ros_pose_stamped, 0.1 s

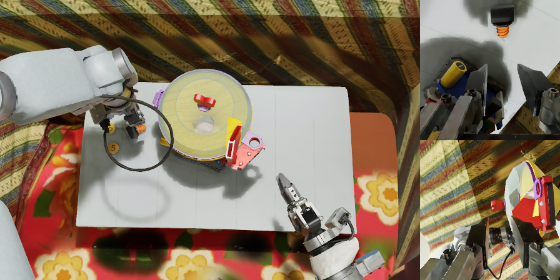R 336 -132 265, 83 55 2, -2 6 -100, 25. L 494 189 118, 6 -12 -99, 89 46 -1, 32. Camera 117 -5 1316, 27 2 -96, 7 -100 0
right_pose: {position: {x: 0.3359, y: -0.1322, z: 0.2646}, orientation: {x: -0.606, y: 0.350, z: -0.320, w: 0.639}}
right_gripper: {position: 0.0247}
left_pose: {position: {x: 0.4936, y: 0.1887, z: 0.1183}, orientation: {x: 0.520, y: 0.852, z: -0.039, w: 0.056}}
left_gripper: {position: 0.0316}

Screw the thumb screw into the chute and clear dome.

right_pose: {position: {x: 0.3358, y: -0.1322, z: 0.2644}, orientation: {x: -0.605, y: 0.350, z: -0.320, w: 0.639}}
right_gripper: {position: 0.0243}
left_pose: {position: {x: 0.4934, y: 0.2040, z: 0.0533}, orientation: {x: 0.487, y: 0.872, z: -0.025, w: 0.046}}
left_gripper: {position: 0.0325}
